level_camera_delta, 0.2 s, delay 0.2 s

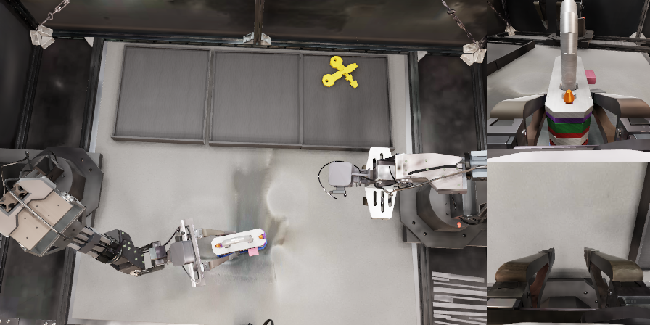R 287 957 163, -1 100 -1, 5 1 100, 34. L -23 989 47, 96 19 20, 20 -1 -98, 38. Camera 1061, 0 97 23, 100 0 0

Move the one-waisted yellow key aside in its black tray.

R500500500500500500501 L498515500501500501462
